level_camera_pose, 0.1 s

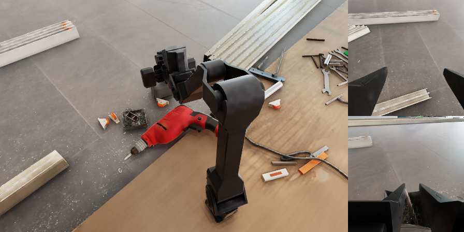R -39 537 613, -32 39 86, 94 0 35, 21. L -445 356 262, -34 64 69, 89 -1 46, 86. Camera 651, 0 81 59, 100 0 0
R490634403468539586594500535021 L389589316466564569589499546086

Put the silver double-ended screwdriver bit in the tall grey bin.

R491628402468539586594500535035
